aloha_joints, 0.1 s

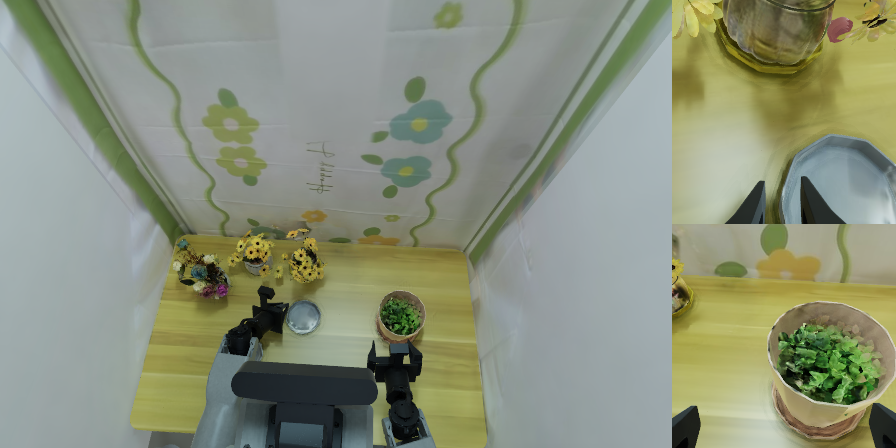R joints 45 -16 8 143 -12 -32 -15, 337 -185 206, 90 6 -44, 7 -100 0, 89. L joints -19 6 -4 -112 13 43 16, 475 127 50, 68 -43 -59, -30 -90 31, 18. Camera 64 -33 1323, 49 1 -87, 5 -100 2
[-0.339, 0.111, -0.062, -1.952, 0.219, 0.755, 0.275, 0.20, 0.785, -0.273, 0.143, 2.503, -0.202, -0.559, -0.270, 0.99]

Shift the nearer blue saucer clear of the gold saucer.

[-0.341, 0.108, -0.067, -1.931, 0.221, 0.737, 0.276, 0.22, 0.785, -0.273, 0.143, 2.503, -0.202, -0.559, -0.270, 1.00]
